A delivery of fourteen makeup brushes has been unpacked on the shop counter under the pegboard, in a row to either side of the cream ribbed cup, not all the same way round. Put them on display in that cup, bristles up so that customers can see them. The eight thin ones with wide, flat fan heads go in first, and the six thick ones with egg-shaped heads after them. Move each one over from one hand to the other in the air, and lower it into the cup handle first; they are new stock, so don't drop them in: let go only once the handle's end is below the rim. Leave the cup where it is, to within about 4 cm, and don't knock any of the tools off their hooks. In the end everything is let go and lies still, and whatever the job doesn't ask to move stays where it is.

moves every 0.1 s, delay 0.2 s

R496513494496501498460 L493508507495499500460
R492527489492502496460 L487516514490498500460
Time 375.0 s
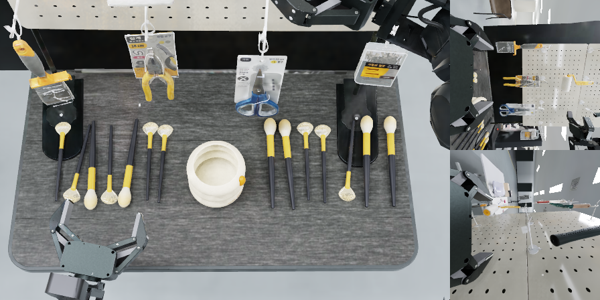C567 R517635371411491546546499589107e581682273 L457731330518488598598503482107e435714198

R490534485490503496460 L482515518489497501460e476500512
R490535485490503496460 L482514519489497501460e470499515
R490534484491502496460 L486515519489499502460
R494523489494502497471e507507491 L492509513493499500464
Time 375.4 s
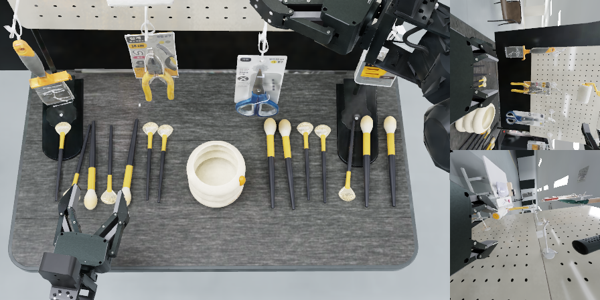C567 R513647366413503550550508586055e582686270 L450739336514504599599501486055e430714201

R493524489493502497487e506506492 L489509514493498500480e480498515
R492530487491503496500 L484515516490498501492e476497519
R489535484490502496500 L484515519489499502500
R492523489494501498500 L490510513493498500500
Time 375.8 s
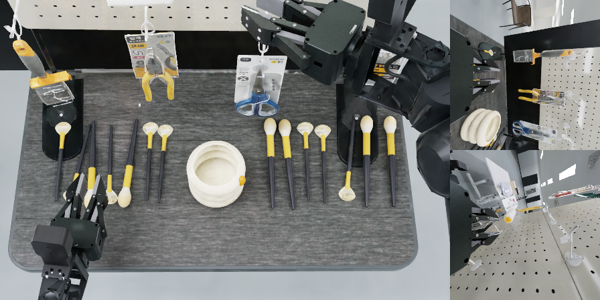C567 R510660361416514552554516582027e582690266 L445746343511520597599499489020e423714207

R492522490494502497500 L488509514493498500500
R491528487491503496500 L485516516490498501500e487498522
R488532484490502497500e497509492 L481515520489497501500e486497527
R492522489494501498500e501505494 L488510515493498501500
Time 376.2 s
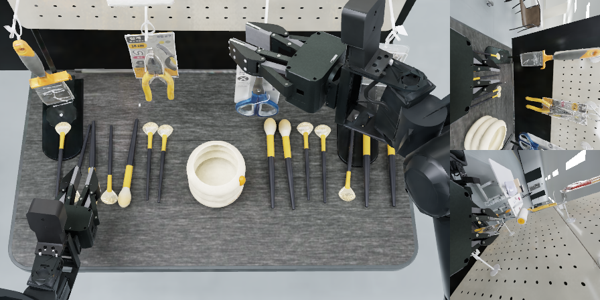C567 R507669357419523553558521579027e581693264 L440752347509531595600498492020e420714213

R493525489493501497500 L489510515493498500500
R492530486491503496500 L486516516489498500500
R489533484490503496500 L482515520489497501500
R491521489494501498500e501504495 L486508516493498501500
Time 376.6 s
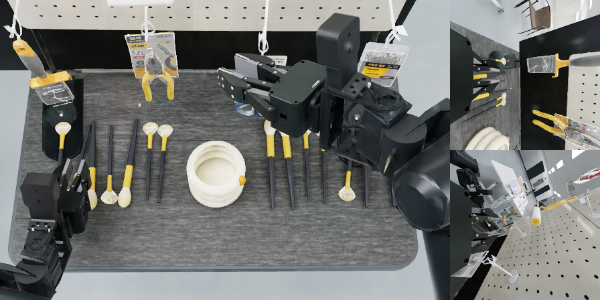C567 R504680353422533553561527574027e580696262 L435759353506545589600498494020e418713222

R492521489494501498500e504502496 L487510515493498500500
R494531488491503495500 L484515516490497500500
R490534485490502496500 L482514519489497501500
R490523488493501498500e500503496 L487508516493498500500
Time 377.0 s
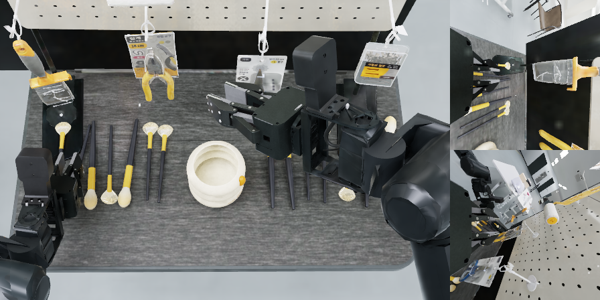C567 R501691348426542552566532569027e578698260 L430765359502557582600499498020e418712232

R494520491494502498500e506500497 L491506514494498500500
R496520493494502497500 L492510510493499500500
R495518492495501498500 L494507511495499500500e497492521
R494514493496500499500e506499499 L494505509496499500500
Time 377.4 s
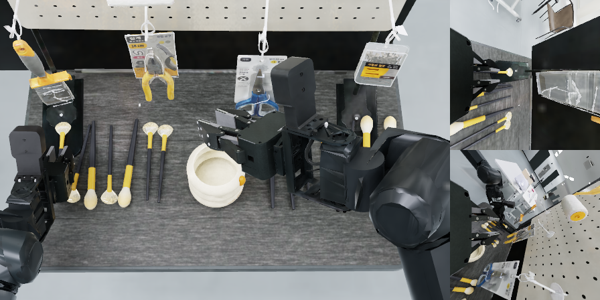C567 R498700344429550549569536563027e578700258 L425770364500566575600499501020e418709242

R496512494496501499500e511496500 L494504507496499501500
R499511497497501498500 L496503506
R498508497 L498503505498500500500
R498507497498500499500 L498504504497500500500
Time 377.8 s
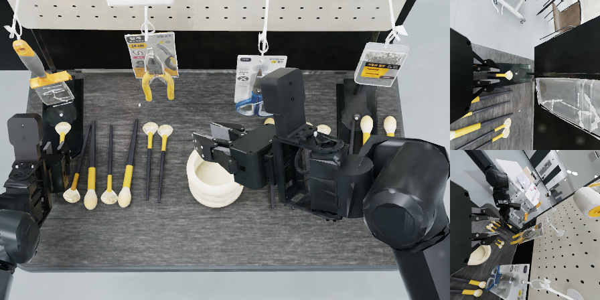C567 R497704342430552548570538561027e579700258 L422771367498569572600500502020e418707247

R498508496498501498500e508496501 L498503505
R497508496498501499500e509495502 L498503505498499500500
R500507498 L499502503
R500504499
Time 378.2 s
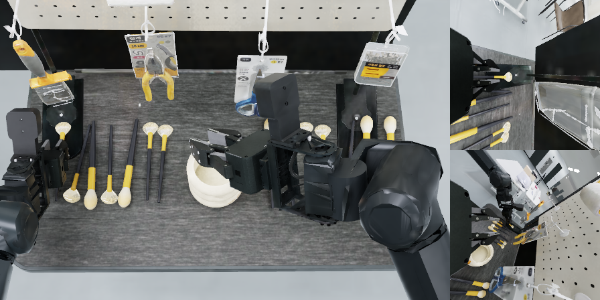C567 R496706341431554547571538559027e580699258 L421773368498571570600500503020e418706250

hold
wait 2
L501501497
L502502494
L502503492500501500500
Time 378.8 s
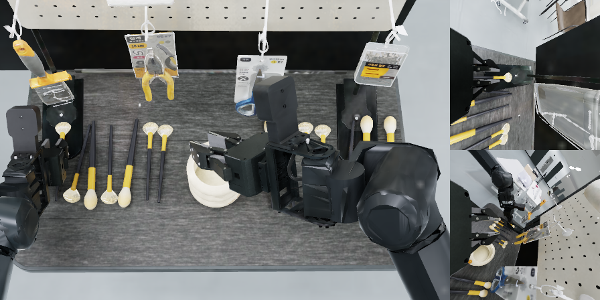C567 R496707341431555547571538559027e581699258 L421773368497572570600500503020e418706251

L501503491
L500502491
L501502491499501500500
L500502492
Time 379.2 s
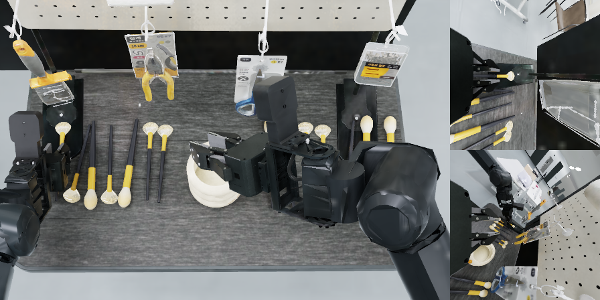C567 R496707340431555547571538559027e581699258 L422774365498572570600500502020e418707249

L500502493
L500502494
L499504496
L498506499
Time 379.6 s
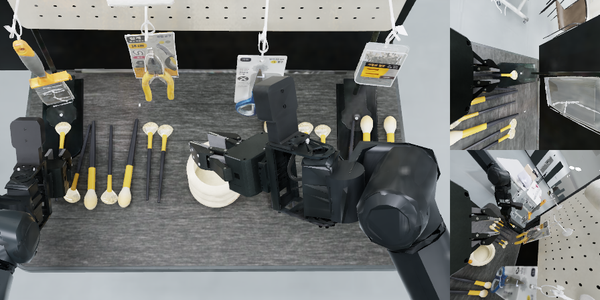C567 R496707340431555547571538559027e581699258 L423775363499572569600501501020e417708247

L498508499500501500500
L500508499
L500505500
L500504501
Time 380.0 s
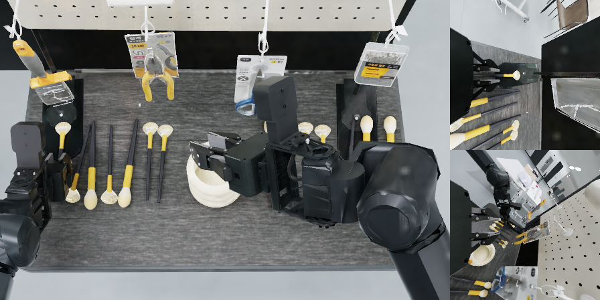C567 R496707340431555547571538559027e581699258 L423777362499572569600500500020e418708246

L501504501
L501504501
L500504500
L500504500
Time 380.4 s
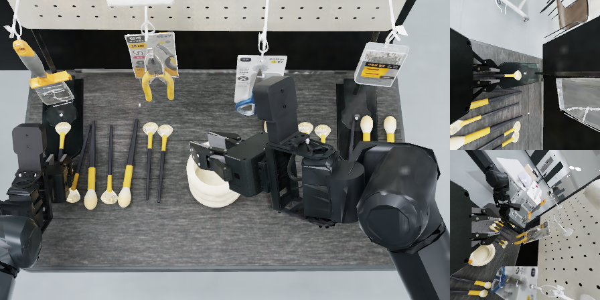C567 R496707340431555547571538559027e581699258 L422779362499572569600501501020e418708247

L500505500
L500500500
L500500500
hold
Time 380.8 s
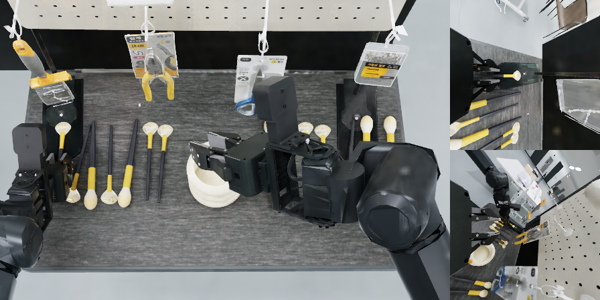C567 R496707340431555547571538559027e581699258 L422779363499572570600501500020e418708247

hold
L500500500501500500480
L500500500501500500480
L500501499500500500490
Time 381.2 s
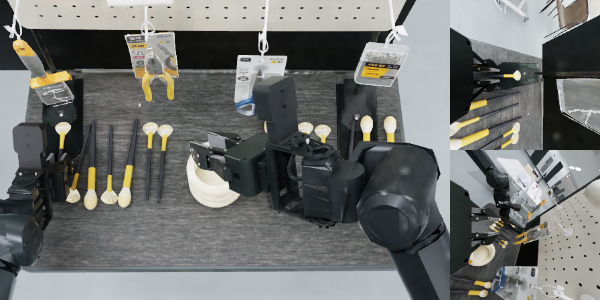C567 R496707340431555547571538559027e581699258 L422779364499572570600501501011e418708248

L500501499500500500494
L500501499500500500494
L500501499500500500494
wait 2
R500499499 L501489491
L502477484501500499494
R500499498 L507471481506501497494
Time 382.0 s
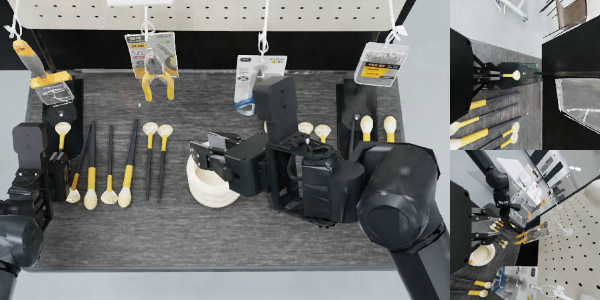C567 R496707340431555547571538559027e581699258 L423778362499572569600501500007e417708244

R501499498 L512475477508502496494
R501499498e506496502 L514482474507502496494
R501498498e507495502 L515481475508502496494
R500499498 L517480476510502496494
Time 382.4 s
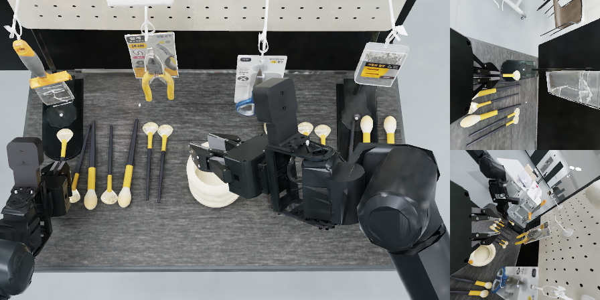C567 R496707340431555547571539559027e581699258 L428769353505566575600496498007e414710232

R500498498 L518481475510503495494
R500498498 L521481478509503495494
R500498498 L522478482510503495494
R500498498 L524477484511503494494
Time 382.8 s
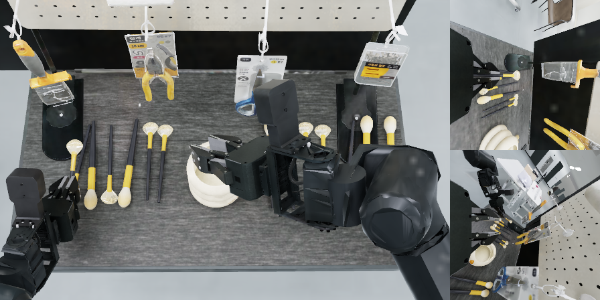C567 R496707339431555547571538559027e583698257 L435761343512555583599490493007e413711218

R501498498 L526478487511503494494
R501498497 L529478490511503494494
R501498497 L529478493510503494494
R500498497 L529479495510503494494
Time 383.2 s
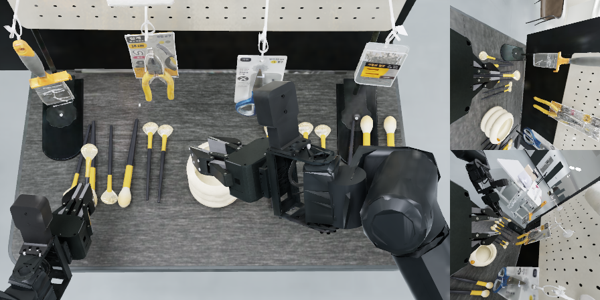C567 R496706338431555547571538559027e583698257 L446752338520540590598483486007e415711208

R501499497 L530477496512503494494
R501499497 L530478496511503494494
R501498497 L530480496510503494494e505501498
R501498497 L530477497511503494494e503501501
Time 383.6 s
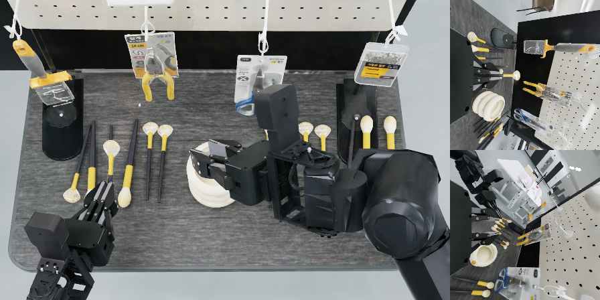C567 R496706337431555547571538559027e583699256 L457743336526524593595478479007e419712204

R501498498 L529479497510504494494
R501498498 L529477498511504494494
R501498497 L530476499512503494494
R501498497 L530477499511503494494e506503509
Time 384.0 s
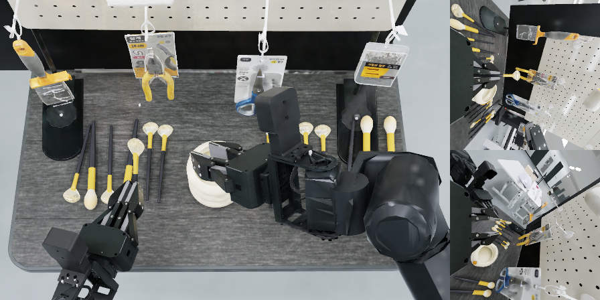C567 R496706336431555547571538559027e584699256 L469735334532507594592473471007e421713204

R501499497 L529477499511503494494e502503513
R500498498 L527477499510503495494
R500499498e503497502 L525480498509503496494
R500498499499500500500e503497502 L519484499507502496494
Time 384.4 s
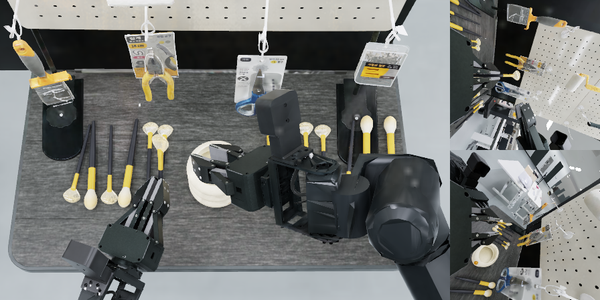C567 R496706335431555547571539559027e584699255 L481725332537489592588471462007e425715207

L514488501506502497494e497501514
L512488501505501497494e493500516
L511489501505502498494
L510490500504502498494
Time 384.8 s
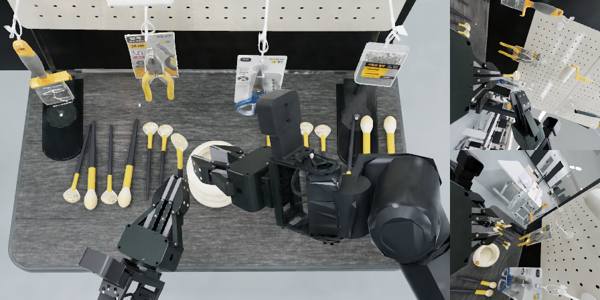C567 R496705335431555547571539559027e585699256 L486722332538482591586470459007e427715209

L507492501503500499494
L506492501503500499494e496500511
L506492501503501498494e493499513
L506492501503501499494
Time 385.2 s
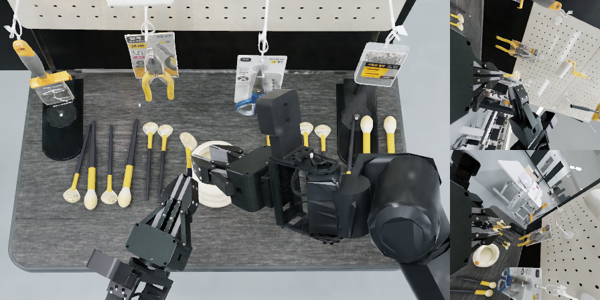C567 R496705335431555547571539559027e585699256 L490719331538478590585470456007e427716212

L506493501503500499494
L503494502
L501496502e496499506
L500496502e495499505
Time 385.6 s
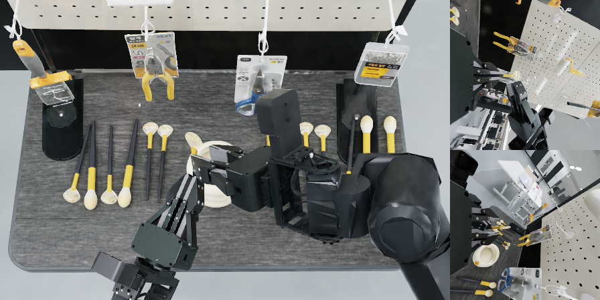C567 R496705335431555547571539559027e585699256 L492718331539475589584470455007e426716215

L500497502
L499497502
L499497501
L499497501
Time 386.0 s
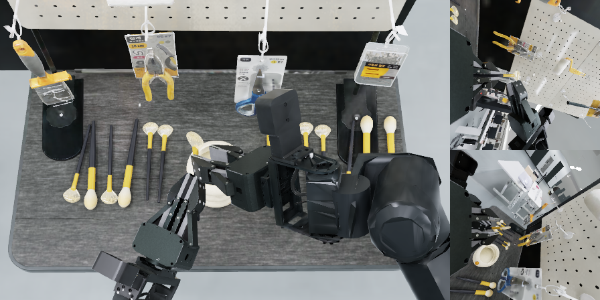C567 R496705335431555547571539559027e585699256 L492718331539475589584470455007e425716216

L499498501
hold
hold
hold
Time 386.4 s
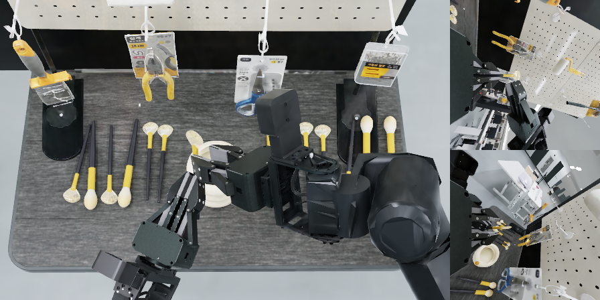C567 R496705335431555547571539559027e584699256 L492717331539474589584470455007e425716216

R495505503
R491509506
R490510505
R491508504
R493507503
R494506503
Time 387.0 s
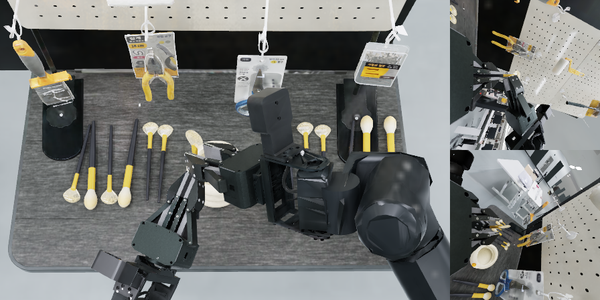C567 R493709337431555547571539559027e582699257 L492717331539474589584470455007e425716216

R495505503
R494505503
R494505502
R496503501500499500473
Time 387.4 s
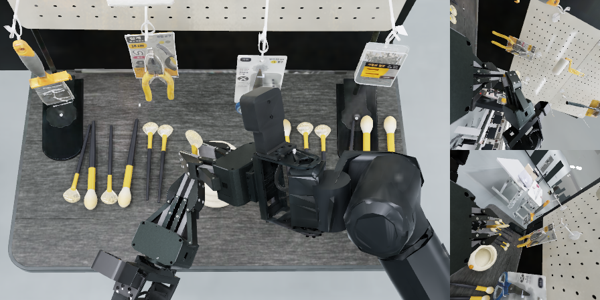C567 R491711338431555547571539559027e581699257 L492717331539474589584470455007e425716216

R497501501500499500473e503497502
R499501501501500500484
R499501500500500500494
R500500499500500500494
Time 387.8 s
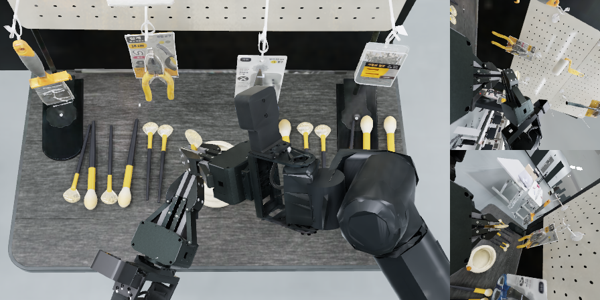C567 R490711339431555546571539559007e581699258 L491717332538474589584470455007e425716216

R500500499500500500494
L501501498500501500514
L500501496500501500510
R501501502503502500494 L489505486500500500508
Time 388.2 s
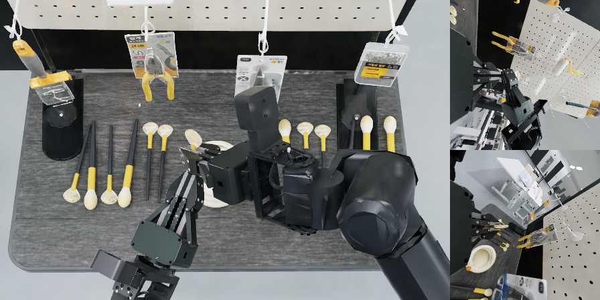C567 R490711339431555547571539559007e581699258 L491717332539474588584470455009e424715215

R503501505506503499494 L479509478
R503503505507504498494 L470517487495499503500e472490486
R504502506508505498494 L466519498491498505500e468488492
R504502506508505498494 L465517503491498506500
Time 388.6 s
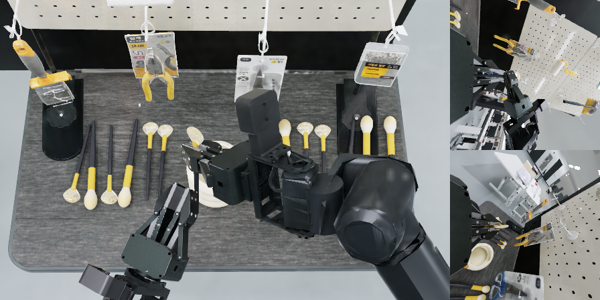C567 R491711341434552553574534559007e582700256 L485720326539476589584470455016e419713212

R504503506508504498494 L468517507491498506500
R504503506508504498494 L468519512490498507500
R504503505508505498494 L468517514489497507500
R502502502505503499494 L478510509493498505500
